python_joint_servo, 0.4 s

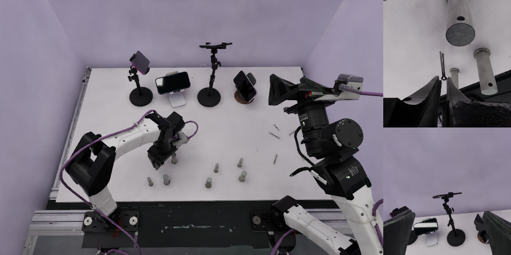R joints 30 42 70 -11 23 11, 240 -234 495, 96 10 28, 19 -93 -30, 86. L joints -40 97 67 -61 0 3, 196 143 60, -1 2 -100, -69 -73 -1, 6. Camera -183 13 960, 52 0 -85, 0 -100 0
right.servo_j([0.532, 0.736, 1.220, -0.185, 0.400, 0.195])
right.gripper.move(0.086)
left.servo_j([-0.703, 1.701, 1.164, -1.057, -0.002, 0.058])
left.gripper.move(0.006)

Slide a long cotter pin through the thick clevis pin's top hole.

right.gripper.move(0.087)
left.servo_j([-0.722, 1.694, 1.203, -1.079, 0.004, 0.014])
left.gripper.move(0.000)
